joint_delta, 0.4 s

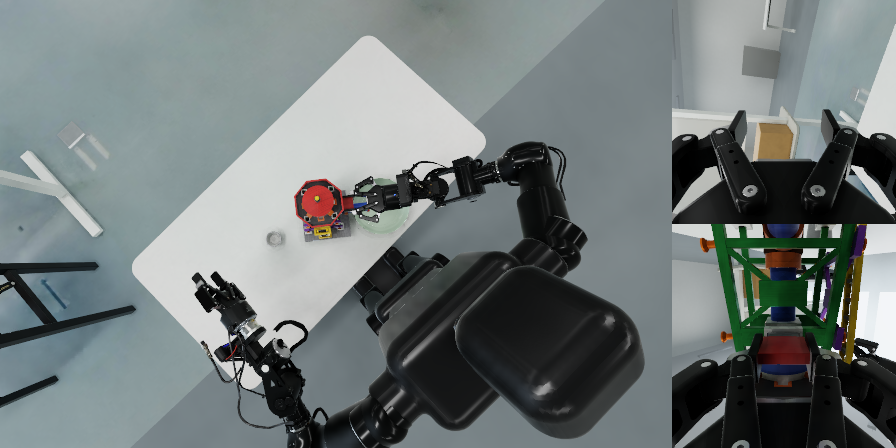R joints 36 -34 7 89 -128 -24 -5, 377 -42 170, 58 79 -17, -81 59 0, 37. L joints 2 37 -85 -111 30 23 13, 473 357 313, 98 0 -18, -18 -18 -97, 70. Camera 274 85 1173, 8 -6 -99, -69 -73 -1

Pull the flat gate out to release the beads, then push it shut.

R506516503489504505500497 L500500500500500500500501
